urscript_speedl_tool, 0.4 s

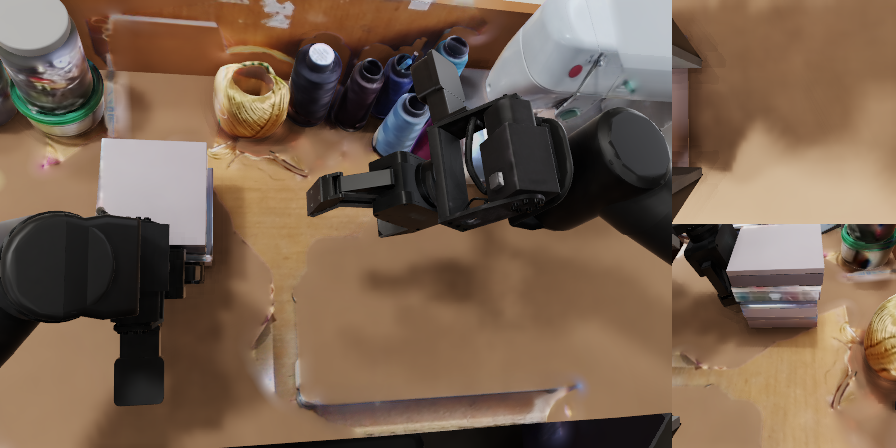R 124 564 217, -57 82 -4, 82 57 5, 106. L -76 716 186, -2 96 27, -100 0 -7, 74. Camera 735, 20 92 34, 98 -21 0

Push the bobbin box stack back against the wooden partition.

speedl(in_tool([0.000, 0.000, 0.000, 0.00, 0.00, 0.00]), a=5) # right
rq_move(0) # right
speedl(in_tool([-0.058, -0.003, 0.011, 0.00, -0.01, -0.01]), a=5) # left
rq_move(79) # left
